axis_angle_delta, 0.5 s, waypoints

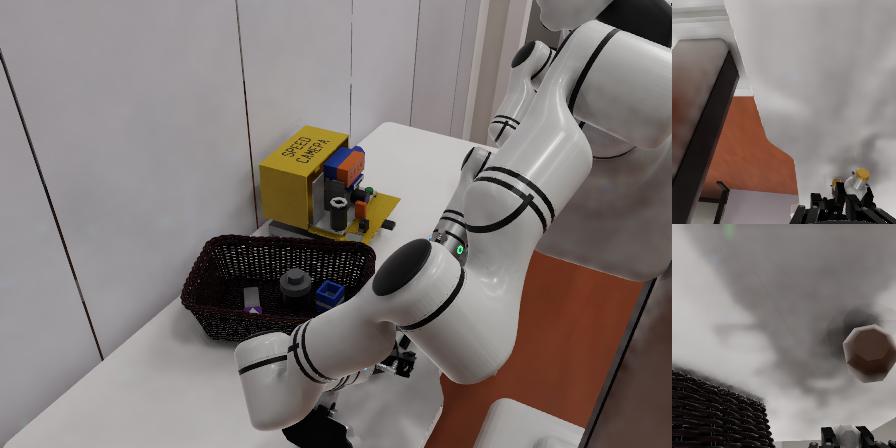R 202 170 44, 7 85 -53, -100 8 0, 22. L 176 225 71, -9 -79 -61, 100 -6 -7, 25. Camera -50 783 731, 42 -70 -58, -86 -51 0

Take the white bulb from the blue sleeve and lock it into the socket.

right position: 0.1 -0.9 4.7; rotation: -0.47 -0.68 0.56 16.5; gripper: 0.0
left position: -4.5 -0.4 -0.2; rotation: 0.33 -0.06 0.94 12.9; gripper: 2.5
